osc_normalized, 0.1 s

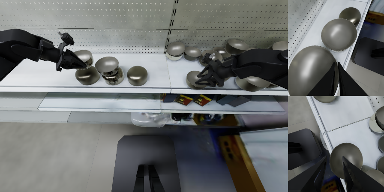R 499 -254 97, 32 40 -86, 90 -42 14, 40. L 553 318 137, 32 -53 -79, -91 -39 -12, 8. Base. Camera 217 24 428, 49 0 -87, 0 -100 0

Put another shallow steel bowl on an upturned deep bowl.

[0.000, 0.000, 0.000, 0.000, 0.000, 0.000, 0.15, -0.004, 0.010, -0.013, -0.006, -0.013, 0.000, 1.00, 0.000, 0.000, 0.000]
